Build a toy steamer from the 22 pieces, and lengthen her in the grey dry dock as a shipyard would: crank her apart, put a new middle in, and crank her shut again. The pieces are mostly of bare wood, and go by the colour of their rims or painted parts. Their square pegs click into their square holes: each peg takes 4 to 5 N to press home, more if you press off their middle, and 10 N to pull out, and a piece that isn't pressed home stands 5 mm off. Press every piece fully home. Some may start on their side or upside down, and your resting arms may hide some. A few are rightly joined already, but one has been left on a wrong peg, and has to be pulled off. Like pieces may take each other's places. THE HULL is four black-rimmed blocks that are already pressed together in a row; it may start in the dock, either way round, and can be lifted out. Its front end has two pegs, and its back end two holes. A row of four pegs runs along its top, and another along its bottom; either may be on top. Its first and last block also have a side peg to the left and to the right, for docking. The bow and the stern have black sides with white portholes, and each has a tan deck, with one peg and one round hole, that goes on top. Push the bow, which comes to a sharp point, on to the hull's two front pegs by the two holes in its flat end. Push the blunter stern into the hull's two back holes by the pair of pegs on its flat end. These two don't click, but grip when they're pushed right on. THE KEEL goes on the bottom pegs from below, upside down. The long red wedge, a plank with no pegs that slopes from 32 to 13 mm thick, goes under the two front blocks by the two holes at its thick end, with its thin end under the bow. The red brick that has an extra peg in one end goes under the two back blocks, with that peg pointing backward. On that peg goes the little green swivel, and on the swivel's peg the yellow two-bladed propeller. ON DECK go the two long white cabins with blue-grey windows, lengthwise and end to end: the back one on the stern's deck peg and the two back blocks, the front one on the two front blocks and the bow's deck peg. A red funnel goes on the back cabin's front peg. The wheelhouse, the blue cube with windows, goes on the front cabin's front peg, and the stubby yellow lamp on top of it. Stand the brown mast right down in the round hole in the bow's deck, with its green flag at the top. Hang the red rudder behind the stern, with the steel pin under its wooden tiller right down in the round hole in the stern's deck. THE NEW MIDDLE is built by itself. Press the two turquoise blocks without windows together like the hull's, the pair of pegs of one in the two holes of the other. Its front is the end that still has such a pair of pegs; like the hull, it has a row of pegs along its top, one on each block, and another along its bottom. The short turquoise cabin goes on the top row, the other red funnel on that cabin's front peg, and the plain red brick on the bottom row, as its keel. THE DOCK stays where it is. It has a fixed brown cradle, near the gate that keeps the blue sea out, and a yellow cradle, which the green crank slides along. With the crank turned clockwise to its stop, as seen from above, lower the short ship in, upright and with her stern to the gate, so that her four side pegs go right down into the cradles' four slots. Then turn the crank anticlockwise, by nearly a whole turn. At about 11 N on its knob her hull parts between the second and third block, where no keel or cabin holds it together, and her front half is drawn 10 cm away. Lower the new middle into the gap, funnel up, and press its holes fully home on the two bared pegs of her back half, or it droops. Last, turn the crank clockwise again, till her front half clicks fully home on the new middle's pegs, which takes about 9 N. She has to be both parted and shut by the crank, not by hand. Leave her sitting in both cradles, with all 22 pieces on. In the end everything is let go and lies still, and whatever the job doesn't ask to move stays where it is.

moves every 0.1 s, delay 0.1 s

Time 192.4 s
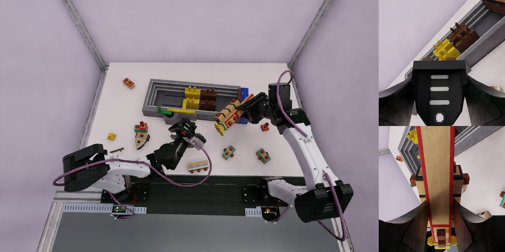C561 R545682367468569564552570451031 L496689354551496586566565463063

L541521482500516514490
L534518486500513512490
L532514488500511510490
L528512492500508509490
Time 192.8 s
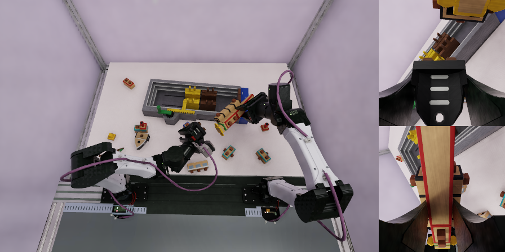C561 R545682367468569564552570451031 L505691350561499579558569457063

L525512493500507508490
L523510494499506508490
L519510496499504508490
L519509497499503507490
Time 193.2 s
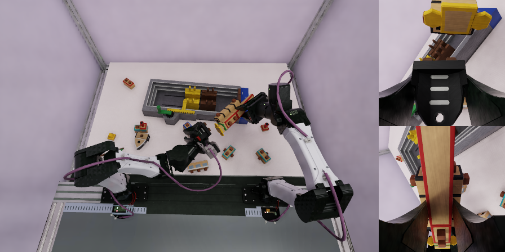C561 R545682367468569564552570451031 L510690349563501578555570455063

L518510496500503507490
L516513496500503507490
L515513497500503507490
L515511497500503507490
